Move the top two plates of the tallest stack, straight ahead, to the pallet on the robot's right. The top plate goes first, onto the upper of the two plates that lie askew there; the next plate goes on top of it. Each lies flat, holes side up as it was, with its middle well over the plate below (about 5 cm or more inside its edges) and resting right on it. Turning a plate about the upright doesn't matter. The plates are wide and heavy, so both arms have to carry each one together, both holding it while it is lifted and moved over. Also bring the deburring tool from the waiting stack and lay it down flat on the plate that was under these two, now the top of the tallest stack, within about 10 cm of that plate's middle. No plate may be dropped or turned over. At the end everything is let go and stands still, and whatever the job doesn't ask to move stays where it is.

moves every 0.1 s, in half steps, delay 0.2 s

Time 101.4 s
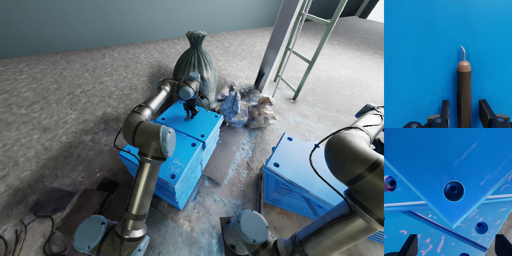C547 R730677354498600500490500599087 L501700462495600494573500431040

hold
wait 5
L500484500500500500522
L500470500500500500522
L500436500500500500521
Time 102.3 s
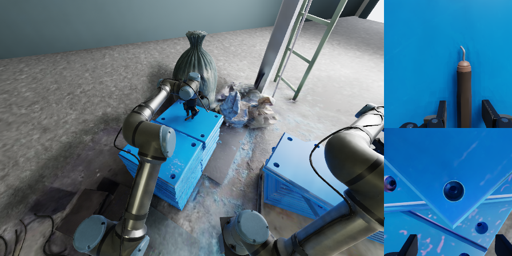C547 R730677354498600500490500599087 L501700462495600494573500431044

L500416500502500499509
L500394500
L500392500
L501396502
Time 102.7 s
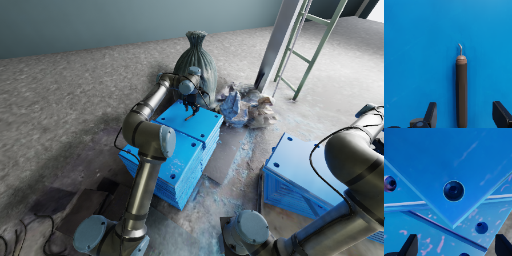C547 R730677354498600500490500599087 L501689462495600495573500431065

L500414500
L500450500
L500480500
hold
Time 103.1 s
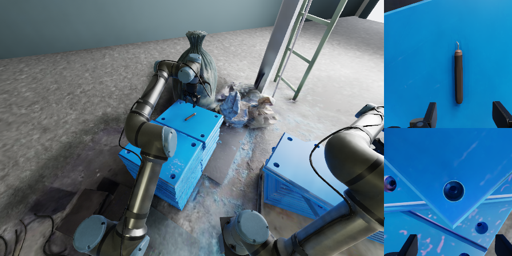C547 R730677354498600500490500599087 L501671462495600495573500431065

hold
hold
hold
hold
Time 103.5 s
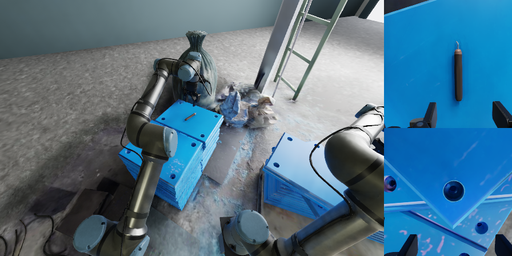C547 R730677354498600500490500599087 L501670462495600495573500431065

hold
hold
hold
hold
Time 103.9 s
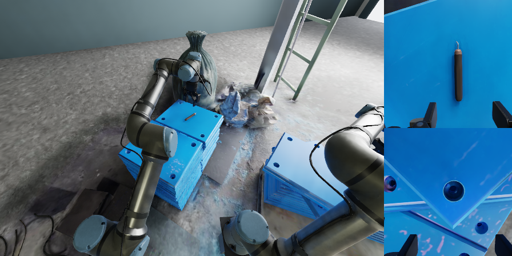C547 R730677354498600500490500599087 L501670462495600495573500431065

hold
hold
hold
hold
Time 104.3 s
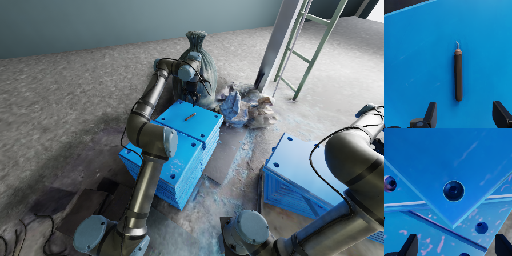C547 R730677354498600500490500599087 L501670462495600495573500431065

done
